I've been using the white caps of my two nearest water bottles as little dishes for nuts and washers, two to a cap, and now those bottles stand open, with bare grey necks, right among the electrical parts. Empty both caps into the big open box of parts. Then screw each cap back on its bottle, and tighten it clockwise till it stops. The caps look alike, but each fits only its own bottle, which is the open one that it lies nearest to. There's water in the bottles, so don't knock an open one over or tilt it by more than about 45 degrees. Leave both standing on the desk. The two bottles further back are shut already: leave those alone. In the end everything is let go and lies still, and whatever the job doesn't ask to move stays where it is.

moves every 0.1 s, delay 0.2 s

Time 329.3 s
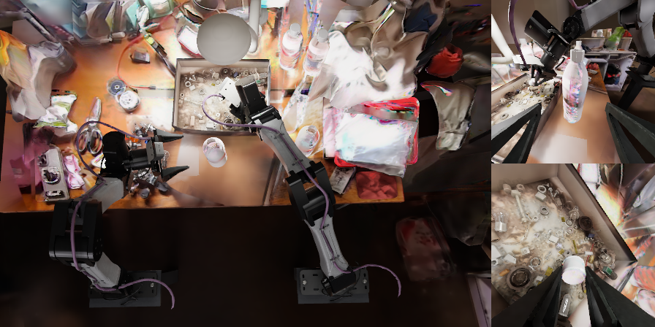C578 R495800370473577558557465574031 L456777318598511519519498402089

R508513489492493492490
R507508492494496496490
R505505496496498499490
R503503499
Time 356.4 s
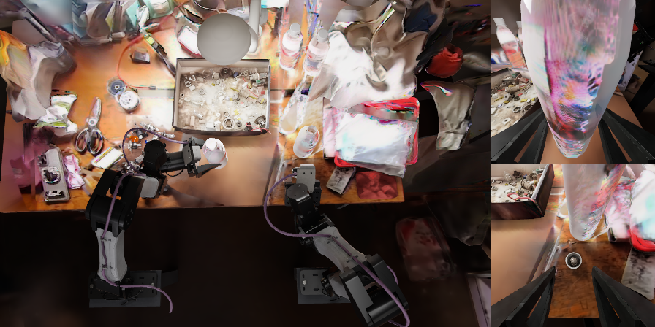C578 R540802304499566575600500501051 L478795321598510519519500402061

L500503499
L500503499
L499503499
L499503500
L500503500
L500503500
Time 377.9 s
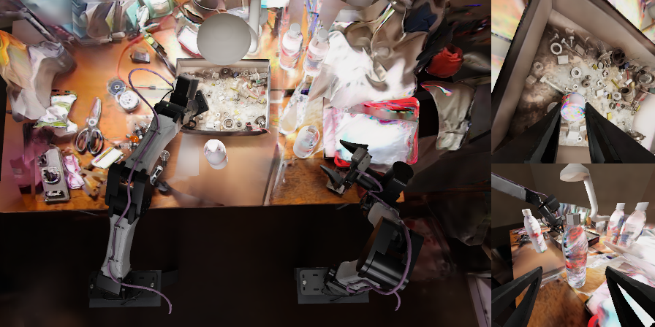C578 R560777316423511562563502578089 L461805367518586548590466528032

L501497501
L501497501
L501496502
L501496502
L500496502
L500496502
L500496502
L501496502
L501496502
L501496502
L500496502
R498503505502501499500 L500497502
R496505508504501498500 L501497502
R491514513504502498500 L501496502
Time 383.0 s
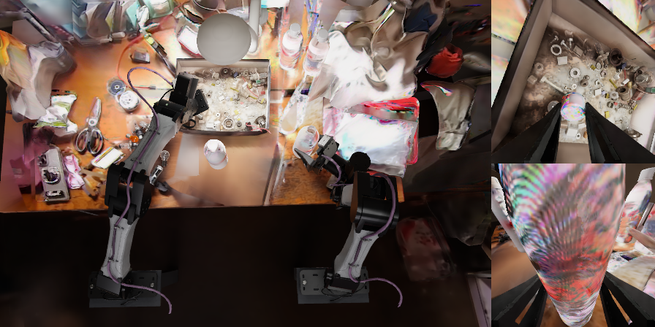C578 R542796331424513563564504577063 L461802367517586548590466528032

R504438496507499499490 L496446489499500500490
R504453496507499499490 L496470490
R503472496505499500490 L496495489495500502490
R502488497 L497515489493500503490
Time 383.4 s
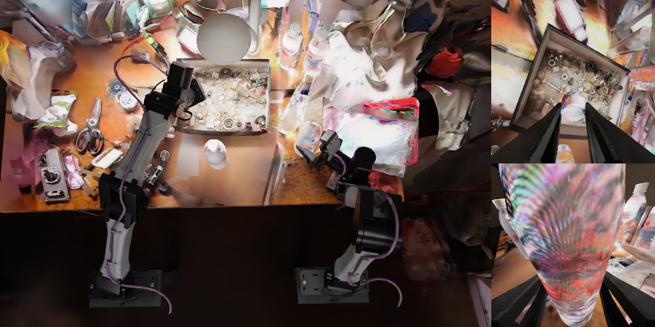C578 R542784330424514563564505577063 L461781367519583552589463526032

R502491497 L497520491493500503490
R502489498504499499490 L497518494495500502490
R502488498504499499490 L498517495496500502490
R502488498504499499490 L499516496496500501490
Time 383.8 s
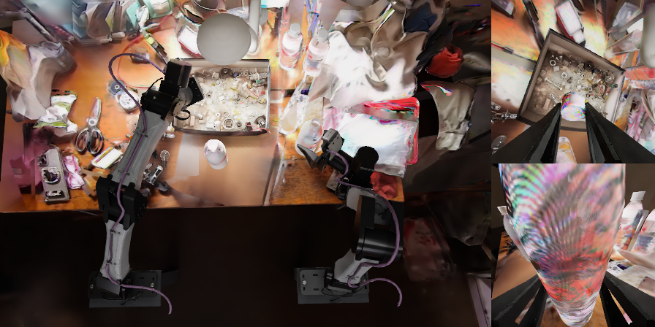C578 R543782330424514563564505577063 L461778365519584551589464527032

R501488499505499499490 L499513497497500501490
R500490499505499499490 L500509499
R500494500503499499490 L500509500
R500496500 L500508500
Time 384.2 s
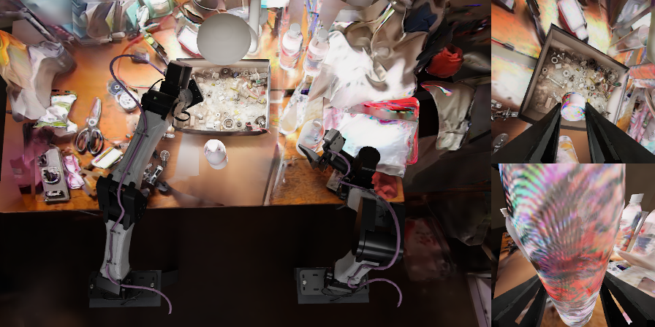C578 R543780330423513563564505577063 L460780364518585549590465527032

R500497501 L500506501
R500498501 L500506500
L500505501
L500505501
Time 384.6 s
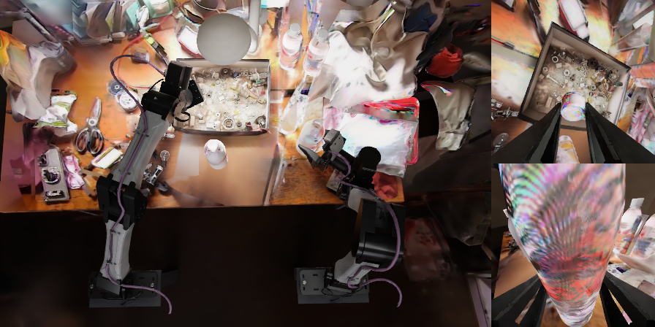C578 R543779329423513562563503578063 L460781364518585549590465528032

L500505501
L500502501
hold
hold
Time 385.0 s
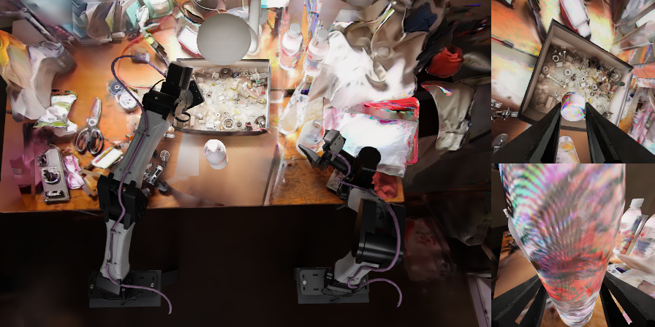C578 R543779329423513562563503578063 L460782364518586548590466528032

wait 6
R496501497501501499490 L503494491498499499490
R491502494501502498490 L505489482496497498490
R485501488501502497490 L507479472495496497490
R480501483502501496490 L509469463495495496490
R479500483502501496490 L509459460496495496490
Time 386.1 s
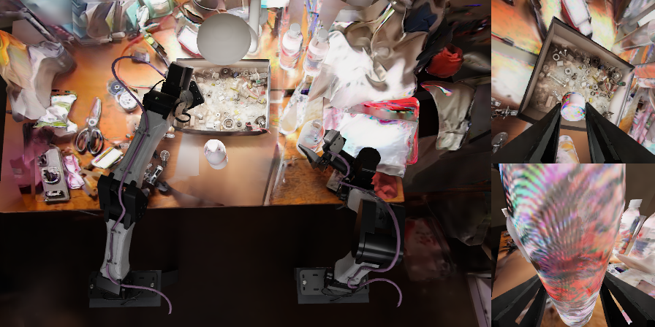C578 R543779329424513563564502577063 L461783363517587546589466530032

R481500483503502495490 L507449460498494495490
R482501482503502495490 L505449460498494495490
R482501480503502495490 L502454457497494495490
R487502485502502496490 L500467464497495497490
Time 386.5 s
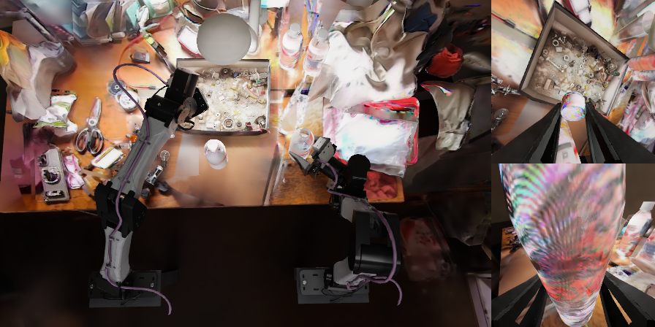C578 R536778323424515563563498577063 L464775353519588543587465535032

R488503485502502496490 L500470463496495497490
R488503483503503495490 L500469461496494496490
R485504478503502495490 L501466455495494495490
R488503482503501496490 L500468462497495496490
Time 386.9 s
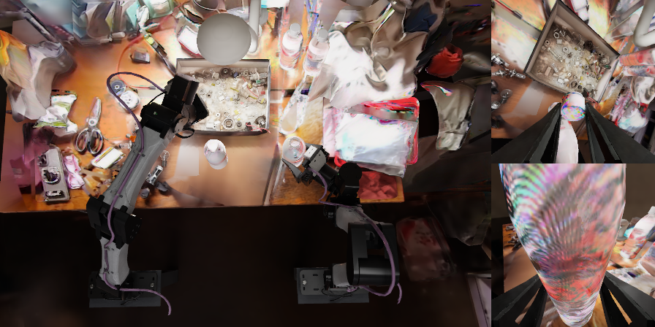C578 R530778318424516563563493577063 L466766345520588542584462539032

R489502485503502496490 L504467461497493495490
R489503485504503495490 L506470460495491494490
R485503481505503494490 L509472454493490493490
R489502484504502495490 L506475460494491494490
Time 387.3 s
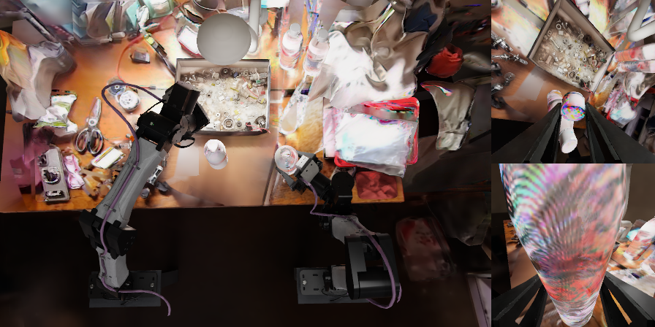C578 R525778311425517564563488577063 L469757334522589541579459545032

R488501491505503495490 L507474460494490494490
R486499495506504495490 L508474458493488493490
R480500493506504495490 L512473454492487492490
R486500495505504496490 L508473462495490493490
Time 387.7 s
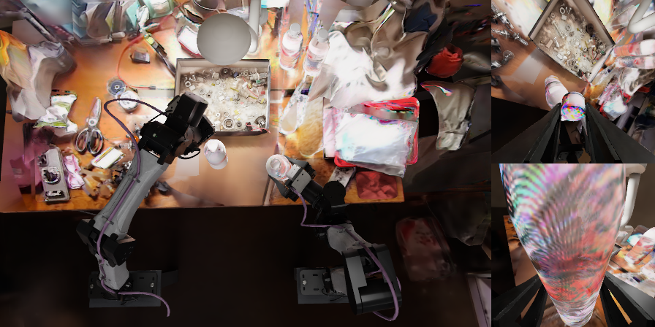C578 R519777307425518564561480576063 L473753324523590537573459554032

R486498498506505496490 L506470461495489493490
R484496499507505496490 L505470458494487493490
R478495498508504496490 L507470453492486493490
R484494499507503498490 L504474460494489494490
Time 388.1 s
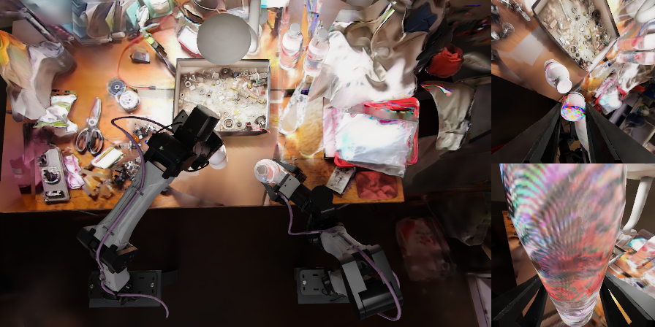C578 R513778305426519565560475576063 L478750315525591533567459562032

R485493501507504498490 L500475459494488495490
R483493501507504498490 L497475457493487495490
R478494499507502498490 L498474455492487495490
R480493500507502499490 L498474457494488495490
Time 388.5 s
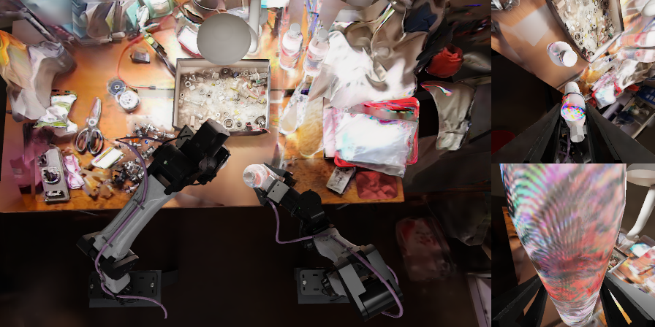C578 R507778302427519565559470575063 L483745305527592530558460571032

R484492502506503500490 L495477462495489495490
R487491503506503500490 L491480468495490497490
R488491502506502501490 L490483473496492497490
R489492503505502501490 L491485476496493498490
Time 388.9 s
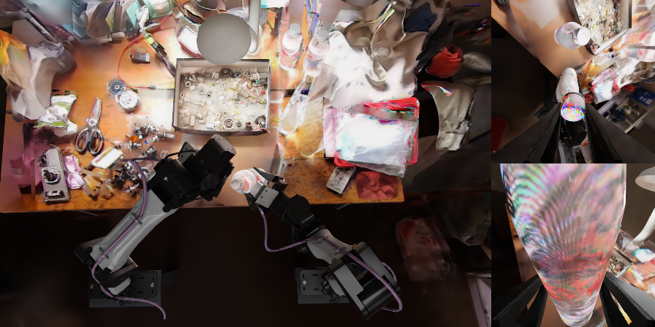C578 R500778299426520564556466575063 L486740294529592527550462578032

R491493503504502501490 L491486479497495499490
R491492503504502501490 L491486480498496499490
R492492504504502502490 L491486482499496499490
R492493503504502501490 L491488482498496499490
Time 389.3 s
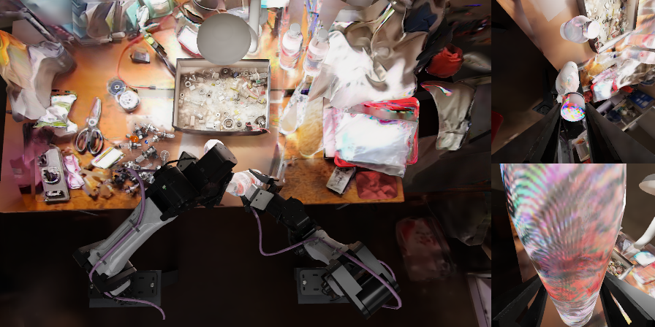C578 R497778298426519564555463575063 L486738290530592525545463582032

R492494503503501501490 L490487482499497499490
R493493503503501502490 L490486484499497499490
R495493504503501502490 L489486487
R496495504503502502490 L489487489
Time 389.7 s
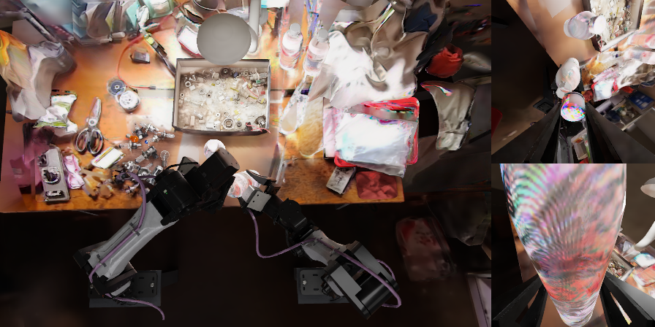C578 R495777297425519564555462575063 L487737287529593524543465584032

R497495505503502502490 L489489491
R497494505503502502490 L489490491
R497493504503502502490 L490490491
R497492504503501502490 L490491491
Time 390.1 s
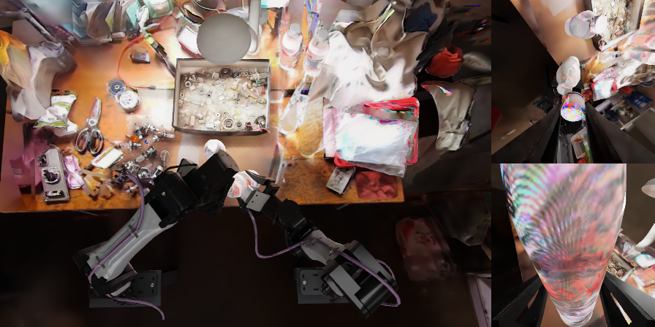C578 R495778297426519564555462575063 L487736286530592524541465584032

R498493503 L491491493
R500496502 L493493495
L496497498
hold
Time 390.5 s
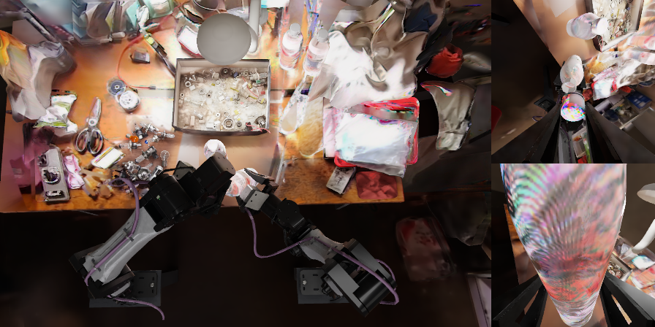C578 R494776298426516565556461573063 L485734284530592524541465584032

R501502500 L501502501
R501502500 L501502502
R501502500 L502502502
R501502500 L502502502
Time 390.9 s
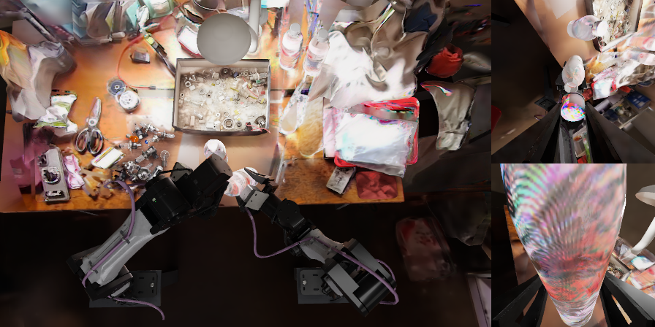C578 R494775298426515565556461573063 L484733283530592524541465584032

R500502500 L502502502
R500502499 L502502502
R500502499 L502502501
R500502500 L502502501
R500502500 L502502501
L501502501
L501502501
L501502501
L501502501
L501502501
L501502501
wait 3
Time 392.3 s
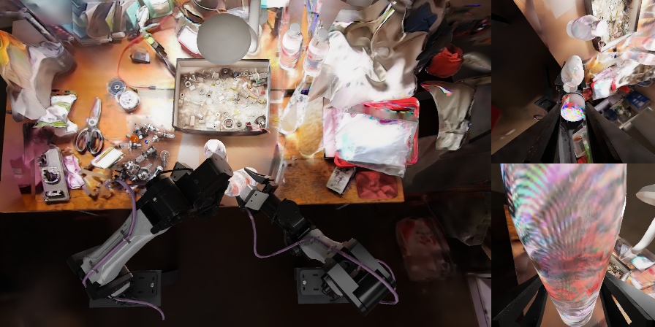C578 R494776298426515565556461573063 L484734284530592524540464584032

hold
L501506502501500499490
L503511504
L502512504503500497490
L500503504506500494490
L497495502507500493490
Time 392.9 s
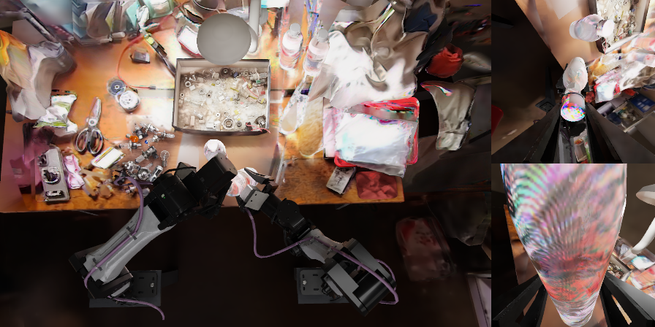C578 R494776298426516565556461573063 L485739284527594522542468585032

L496490501506500494490
R500497500 L499493502504500495490
R500497500 L501497503503500496490
R500497500 L501499503503500497490
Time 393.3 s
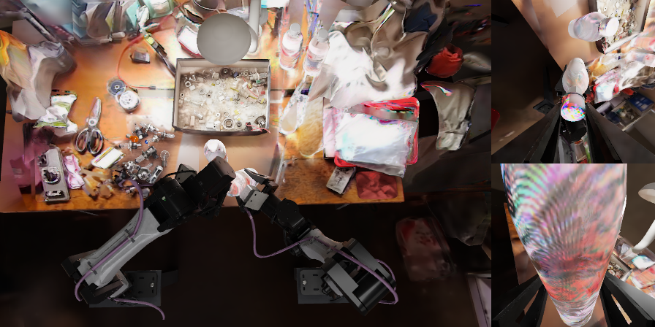C578 R494777298426517565555460573062 L485742285530592525540464584032

R500497500 L501498503503500497490
R500497500 L500497502503500497490
R500497500 L500497502503500497490
R500497500 L501498502505507499490
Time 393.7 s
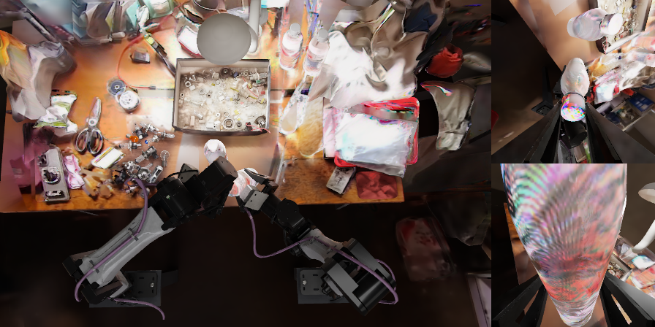C578 R494777298426517565555460573062 L486746285530592525540464584032

R500497500 L502502503507515502490
R499496499 L502504503509520504490
R499495499 L503506503509522505490
R498494499 L503507502507520505490
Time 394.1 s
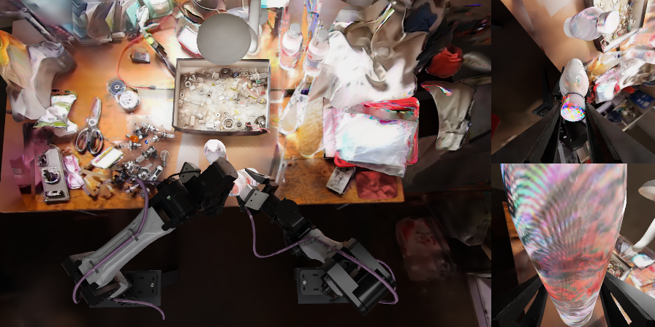C578 R495777299427518566556461573062 L487746286531591527546461580032

R498492499502499502490 L504508502507520505490
R497492498503499502490 L505510502506520505490
R497491498503498503490 L506511502506521505490
R497490498503498503490 L506510502508528508490
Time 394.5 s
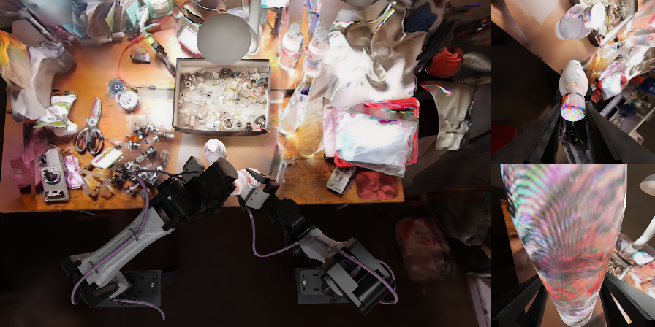C578 R495778299428520566556461573062 L487748287531591528561458567032

R496489498503498503490 L505509502511535510490
R496489499503498503490 L505508502513541512490
R496490499503498503490 L505508502514544513490
R496490499503498503490 L505507502515545513490
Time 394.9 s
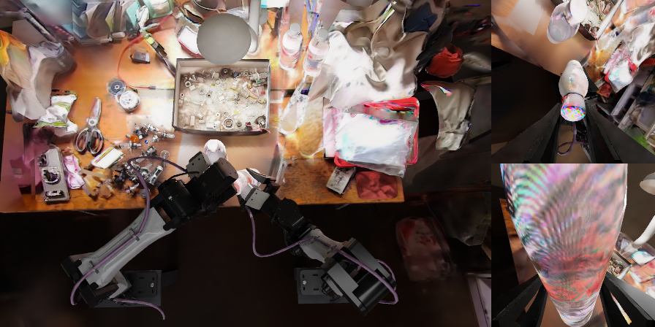C578 R495779299428520567557461573062 L487749287531591528581459541032

R497492499503498502490 L504506502515546513490
R497493499502499502490 L504506502516546514490
R498493499 L504506502516546514490
R498493499 L504506502516547514490
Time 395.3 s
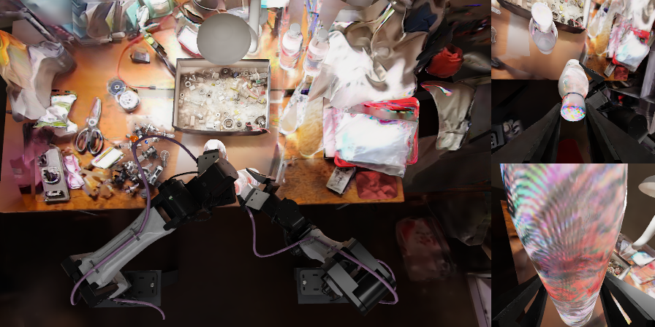C578 R495778299428519566557461573062 L487749287532591528594466504032

R498494499 L504506503516547514490
R498494499 L505506503516547514490
R498494499 L505506503516547514490
R498494500 L505506503517547514490
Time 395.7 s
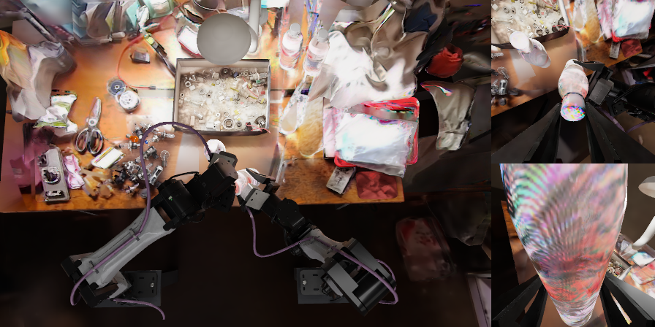C578 R495778299427519566557461573062 L487749287532591528590481460032

R498494500 L506506503517548514490
R498494500 L506506503517549514490
R498494500 L506506503517549514490
R498494499 L506506503517549514490
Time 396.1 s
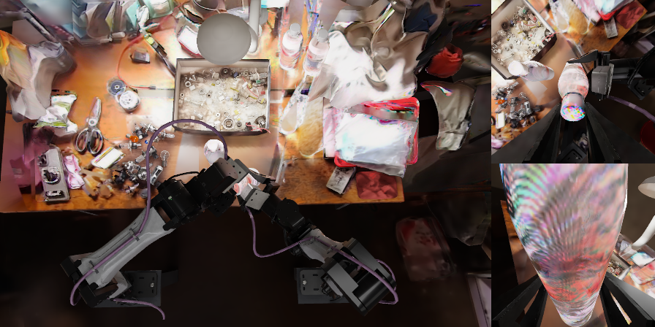C578 R495778299428519567557461572062 L486749287531591528563502422032

R497495498 L500500500500500500490
R494497495500495501490 L500500500500500500490
R494497494500495501490 L500501499498497499490
R497496498502498501490 L502500502
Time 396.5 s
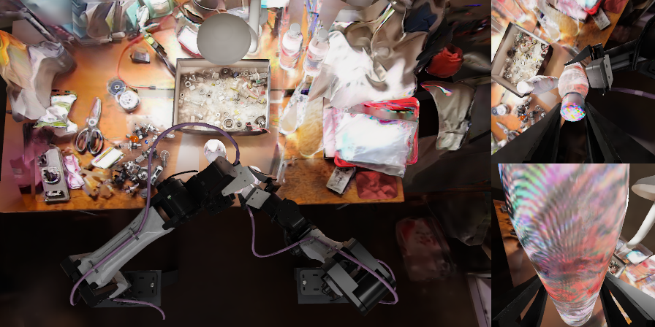C578 R496777300429518568559461571062 L487748288533590529549510413032

R499495500 L502499503
R499495500 L503499503
R499495500 L501495501
R499495500 L500492499
R499495500 L498487498
R500495501 L497482498
